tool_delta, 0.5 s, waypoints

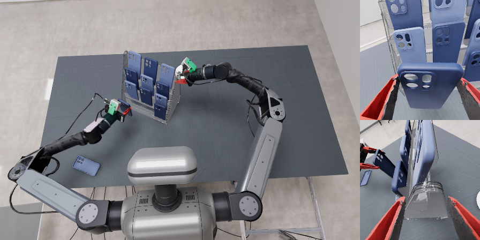R -10 852 508, -82 55 18, 39 31 87, 50. L -302 929 395, 40 44 80, 86 11 -49, 71. Camera 1141, -1 95 32, 100 1 0

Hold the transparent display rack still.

R500500500500500500488 L518468559505504484486
